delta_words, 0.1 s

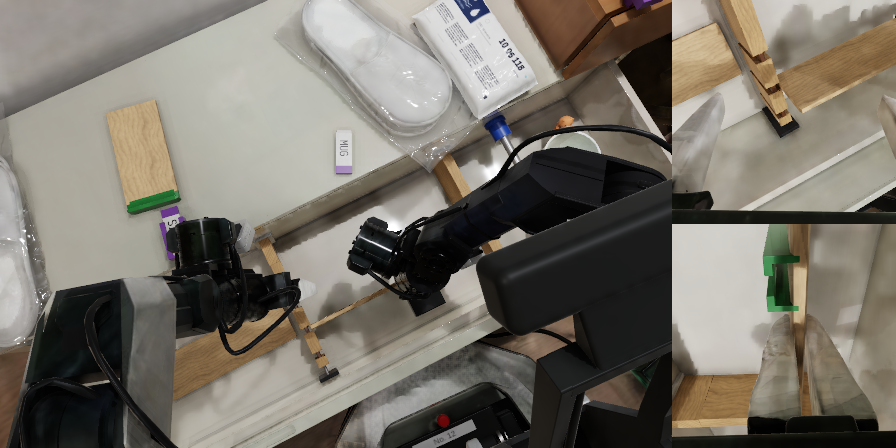R 112 841 70, -1 100 1, 44 1 -90, 8. L -82 769 39, 40 91 9, 90 -41 17, 98. Camera 762, 0 98 19, 100 0 0

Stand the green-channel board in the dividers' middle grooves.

R right 1 down 10 near 1 tipaway 0 close 8 L right 0 open 1
